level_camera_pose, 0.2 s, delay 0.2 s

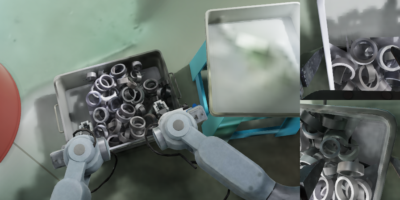R 45 1080 345, -9 92 37, 41 38 -83, 93. L -184 1084 275, -9 93 35, -28 -36 89, 93. Camera 1195, 0 93 36, 100 0 0
R511770336491592537541538417093 L454771319491593535472464589093

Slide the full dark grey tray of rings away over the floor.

R511768339491591540540540418089 L453769322490592537472462588089
